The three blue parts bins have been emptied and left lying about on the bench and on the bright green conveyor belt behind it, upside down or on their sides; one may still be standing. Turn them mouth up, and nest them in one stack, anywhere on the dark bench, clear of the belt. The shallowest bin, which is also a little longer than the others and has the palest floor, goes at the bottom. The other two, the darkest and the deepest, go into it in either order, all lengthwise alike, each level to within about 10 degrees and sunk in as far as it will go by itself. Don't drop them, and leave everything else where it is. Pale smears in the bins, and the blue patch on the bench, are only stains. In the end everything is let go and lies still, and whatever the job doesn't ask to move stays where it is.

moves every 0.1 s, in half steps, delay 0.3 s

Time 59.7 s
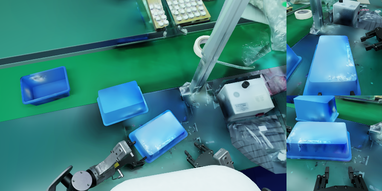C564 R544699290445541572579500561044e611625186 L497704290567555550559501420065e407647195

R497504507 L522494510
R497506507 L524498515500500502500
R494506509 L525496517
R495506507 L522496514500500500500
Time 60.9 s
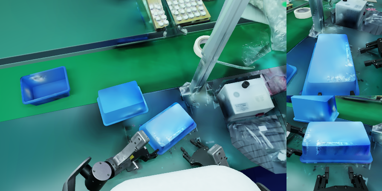C564 R541702294445541572579500561044e610630188 L508704296564558550562500422065e415656201

R500504502 L497490495
R500504502 L497492493
R497504504 L497492493
R497502504 L497492493
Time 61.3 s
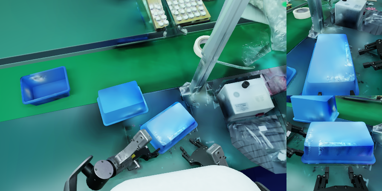C564 R541702294445541572579500561044e609631188 L508703297564559550562501421065e416657202

R497502504 L495492493
L495492493
R500504502 L495492493
R500504502 L497492493
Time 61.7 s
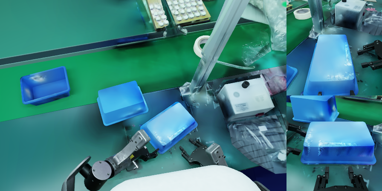C564 R540703295445541572579500561044e609632188 L507702296564559550562501421065e415656202

R498504502 L498494491
R498502502 L499494494
L501496496
hold
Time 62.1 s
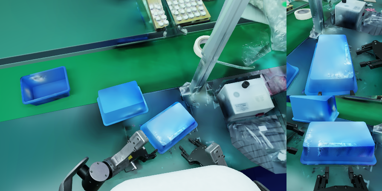C564 R540703295445541572579500561044e609632189 L506700295564559550561500421065e413655201

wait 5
L500456500
L500410500
L501428504
L501472506
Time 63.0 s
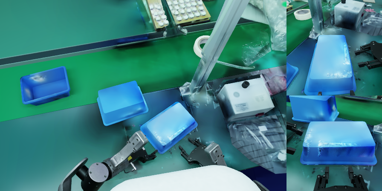C564 R540703296445541572579500561044e609633189 L506699294564559549561500421065e413654200

hold
hold
L502496509e500502508
L509492526508506500500e502504523
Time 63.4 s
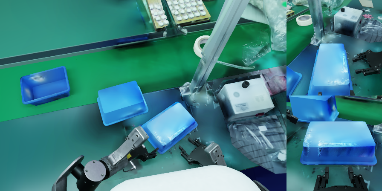C564 R540703296445541572579500561044e609633189 L506689294564559550561500421065e412654201

L521484547519516498500e502508543
L531476563527524499500e502508564
L535472574535530501500e502504582
L538470579540538506500e501496598
L534474576540546514500e503488609
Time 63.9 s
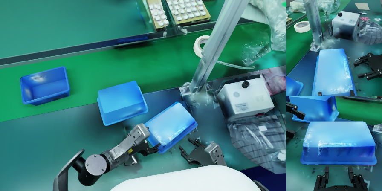C564 R540703296445541572579500561044e609633189 L510686301570553548553508415065e412654210

L527478572541550520500e504476615
L513486568540550526500e505464613
L496496562536550534500e505454609
L480502559533548539500e507448599
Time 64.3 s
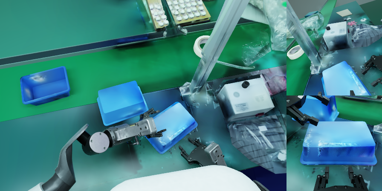C564 R540703296445541572579500561044e609633189 L517681315580546537522536409065e413652228

L469504557529542540500e508446587
L461502552524534535500e507450569
L463500542517524528500e505460550
L476500528511514518500e503474529
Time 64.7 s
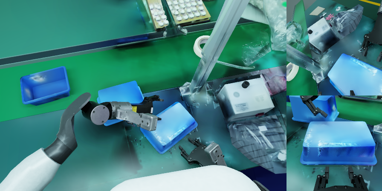C564 R540703296445541572579500561044e609633189 L515682324578558523484554418065e413645246

L491498513505506507500e502488513
hold
hold
hold
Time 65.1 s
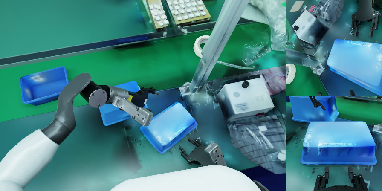C564 R540703296445541572579500561044e609633189 L509682331570569518462558428065e415638255

hold
L517518497498508512500e520492524
L544554496493524537500e565472574
L550570504493534560500e604448606
L532548512498528553500e593446587
L511514514503514525500e545470539
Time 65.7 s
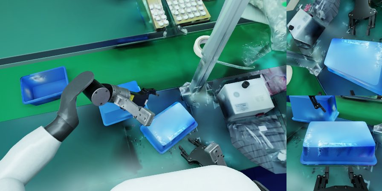C564 R540703296445541572579500561044e609633189 L512688330563577511450550429065e419635260

L498502508503504507500
hold
hold
hold
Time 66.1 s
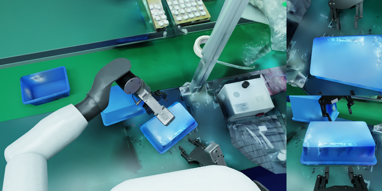C564 R540703296445541572579500561044e609633189 L516694331545589503432536437065e431629272

R497502504 L500502500500500502460
R497502507 L500504498500500500460
R495502507 L502504498500498500460
R495500507 L503504496500498500466e495484507
R495502507 L503506496500500500477e495480507
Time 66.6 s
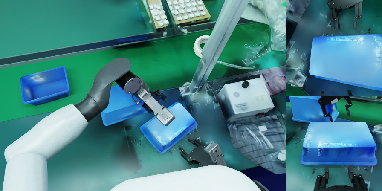C564 R540703296445541572579500561044e609633189 L516694331544590503431536437034e431628272

R495502507 L496504499500500502493
R495502507 L498504498
R497500507
R497502507 L500504498
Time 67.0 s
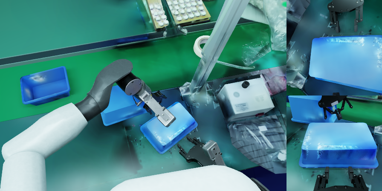C564 R538704298445541572579500561044e608635190 L516695331544590503432536437000e431627273

R495502507500502500500 L502504498e497486506
R495502507 L503506496e497484506
R495500507 L498504502
R495502507 L498504500
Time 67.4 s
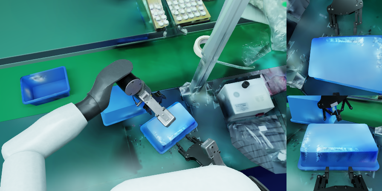C564 R538704299445541573580500560044e608636191 L517696330545589503432536436000e430626273

R495504507 L500502498
R495504507 L500504498
R497502506 L503504496
L503506496e497490504
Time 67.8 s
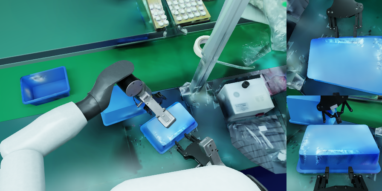C564 R536704300445541573580500560044e607638191 L517696330544590503432536436000e430625274

L503508494e497490504
L501504496
L505500493
L505498493
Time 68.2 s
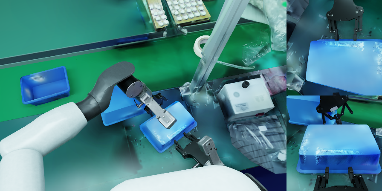C564 R536704301445541573580500560044e606639192 L517697330544590503432536436000e430624274

L505500493
L505502493
L505502493
L506502491
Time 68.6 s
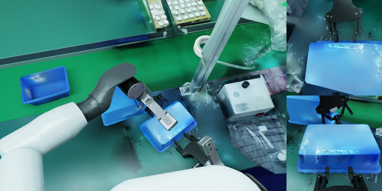C564 R536704301445541573580500560044e606639192 L518697328544590503432536436000e430624274

L506502489
L506502491
L509504487
L500500500
